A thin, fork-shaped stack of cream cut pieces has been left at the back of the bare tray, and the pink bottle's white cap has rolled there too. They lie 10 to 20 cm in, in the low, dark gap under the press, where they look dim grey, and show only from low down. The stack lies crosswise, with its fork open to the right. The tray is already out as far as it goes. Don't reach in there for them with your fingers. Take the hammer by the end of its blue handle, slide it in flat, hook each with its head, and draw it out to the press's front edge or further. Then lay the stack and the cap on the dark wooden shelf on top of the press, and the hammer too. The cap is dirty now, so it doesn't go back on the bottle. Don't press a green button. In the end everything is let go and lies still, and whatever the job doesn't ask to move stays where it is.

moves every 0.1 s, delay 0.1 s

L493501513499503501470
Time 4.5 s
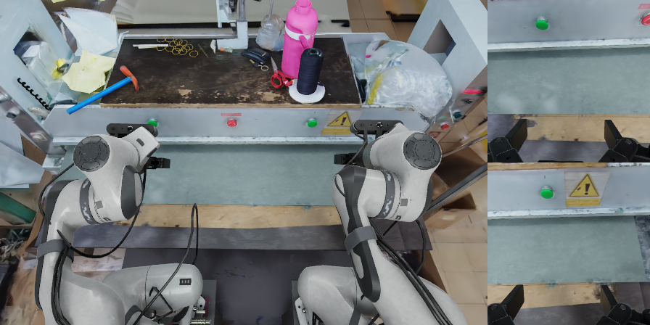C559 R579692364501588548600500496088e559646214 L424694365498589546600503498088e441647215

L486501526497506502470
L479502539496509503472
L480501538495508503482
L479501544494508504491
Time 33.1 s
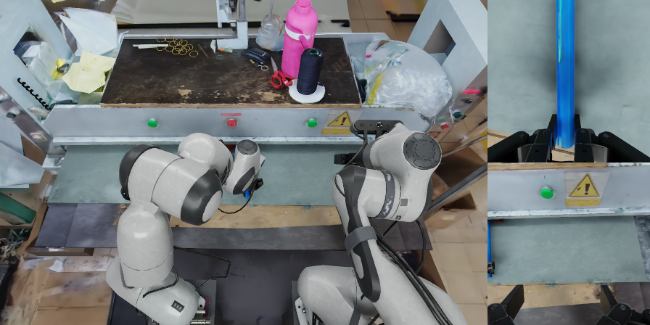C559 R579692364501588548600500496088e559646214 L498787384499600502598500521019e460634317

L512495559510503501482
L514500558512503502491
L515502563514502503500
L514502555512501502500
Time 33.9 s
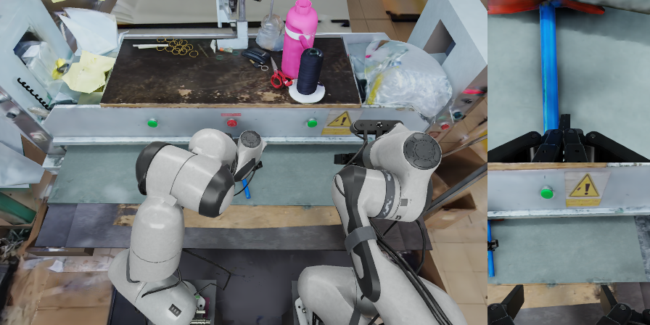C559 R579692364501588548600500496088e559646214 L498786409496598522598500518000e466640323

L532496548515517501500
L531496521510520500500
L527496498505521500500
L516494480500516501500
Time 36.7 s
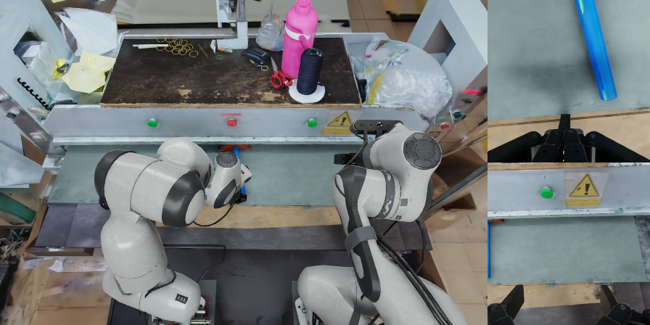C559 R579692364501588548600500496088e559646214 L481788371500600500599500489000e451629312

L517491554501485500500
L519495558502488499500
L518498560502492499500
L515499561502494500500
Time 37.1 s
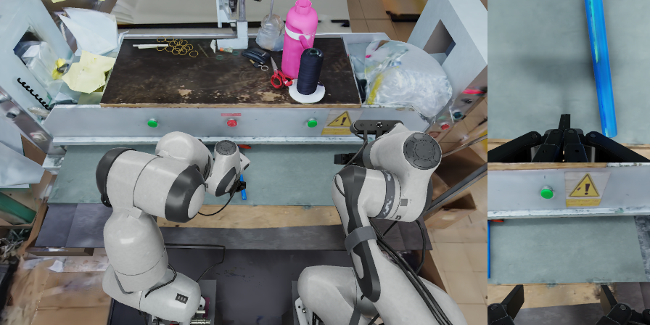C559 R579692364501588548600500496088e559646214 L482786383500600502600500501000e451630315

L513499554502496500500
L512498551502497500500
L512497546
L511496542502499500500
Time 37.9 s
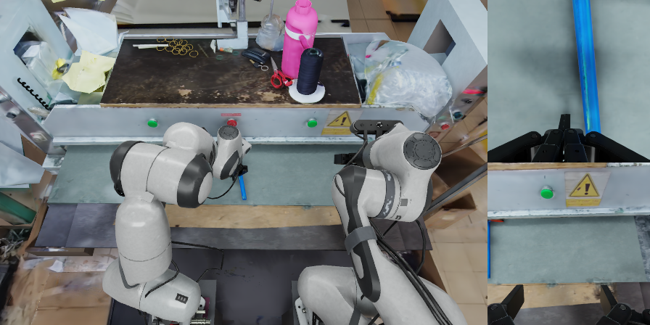C559 R579692364501588548600500496088e559646214 L483787401500600505600499505000e453636324

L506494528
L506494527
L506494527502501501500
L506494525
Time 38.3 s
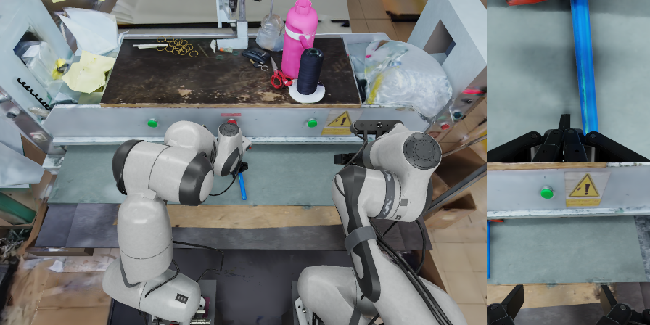C559 R579692364501588548600500496088e559646214 L483787405500600505600499506000e454638326

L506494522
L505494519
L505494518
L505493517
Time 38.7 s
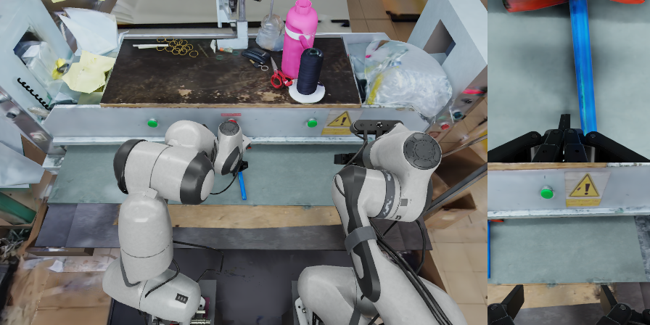C559 R579692364501588548600500496088e559646214 L484787407500600506600499506000e454638327

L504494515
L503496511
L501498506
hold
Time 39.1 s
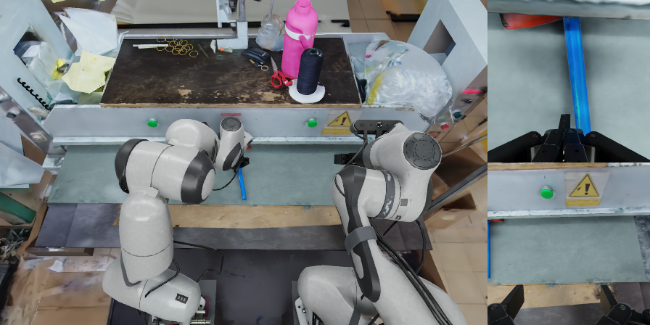C559 R579692364501588548600500496088e559646214 L485785411500600507600500504000e454639327

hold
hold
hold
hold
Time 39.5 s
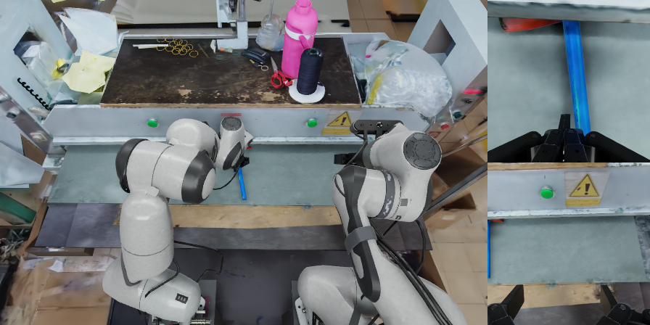C559 R579692364501588548600500496088e559646214 L485786411499600507600500504000e455639328

hold
L502489489501498500540
L503480479502498500540
L508480465505497500540
L510483454508496500540
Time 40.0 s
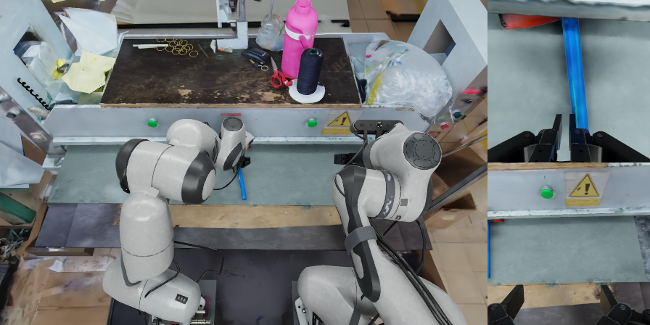C559 R579692364501588548600500496088e559646214 L486785409499600507600501506016e455638326

L509487455508496499538
L510491452509495499529
L509493451509495498521
L508493458508495498512
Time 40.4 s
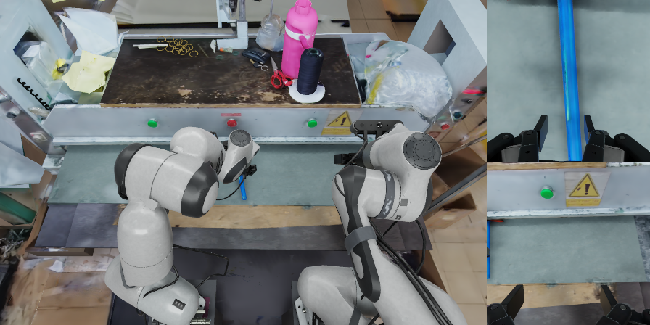C559 R579692364501588548600500496088e559646214 L490783398496599514599503510050e458634319

L509496458508496498500
L508498462507496497500
L508499465507496497500
L506504472505497497500
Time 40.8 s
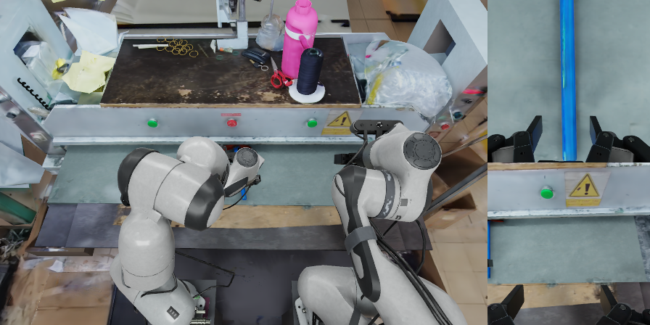C559 R579692364501588548600500496088e559646214 L493784388494598521599503514058e462632313

L505506479503498497500
L504508486502499496500
L502507491501500496500
L501509493501500496500
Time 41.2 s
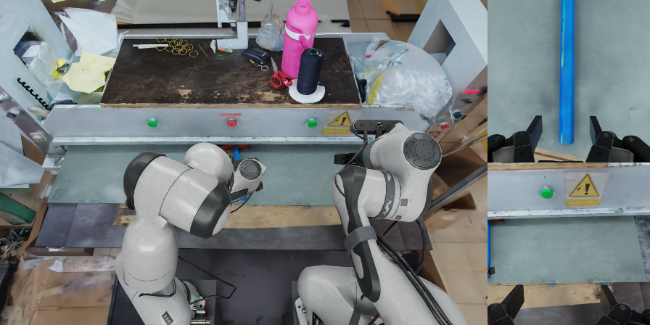C559 R579692364501588548600500496088e559646214 L494786383493597524599503516058e465632310

L502510494500500497500
L503511493500500497500
L504511493500500497500
L505511494500500497500
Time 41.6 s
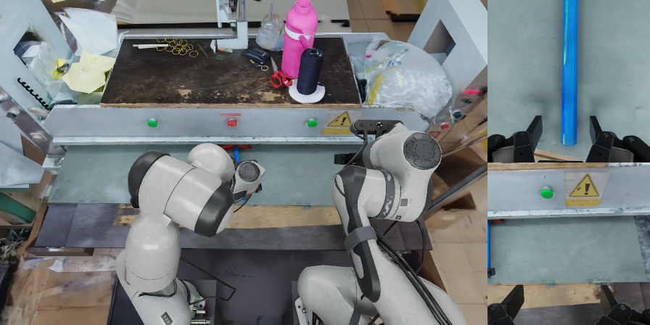C559 R579692364501588548600500496088e559646214 L493788382493597524599503517058e466633311

L505508495501500497500
L505505497501501497500
L505502498501501497500
L505501498500500497500
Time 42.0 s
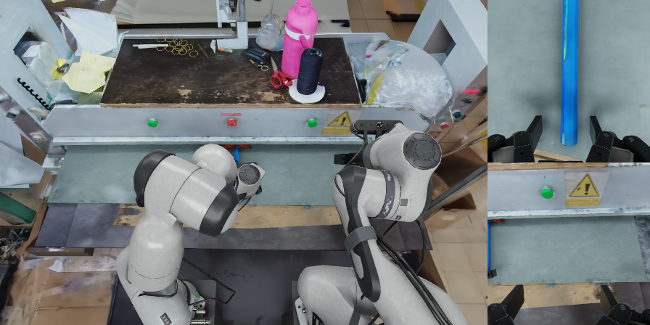C559 R579692364501588548600500496088e559646214 L494790381493597524599503517058e468634312

L504500498501500497500
L504500499501500497500
L503500498
L502501497
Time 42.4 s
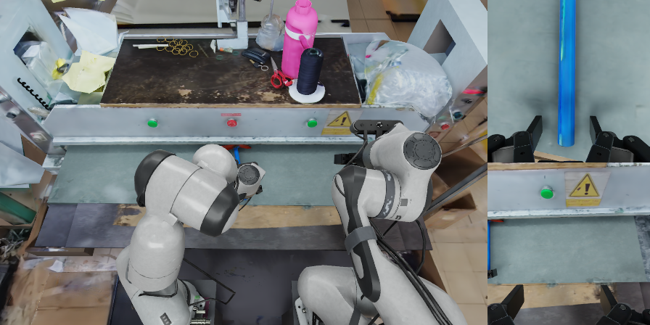C559 R579692364501588548600500496088e559646214 L494790382495597525599501517058e469634312

L500501496
L500500497
hold
hold
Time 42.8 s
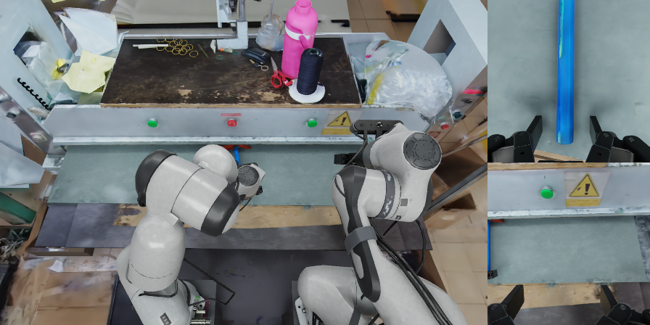C559 R579692364501588548600500496088e559646214 L495791381496597525599500517058e469634312

hold
hold
L500499500500500500460
L500499500500500500460
L500499500500500500460
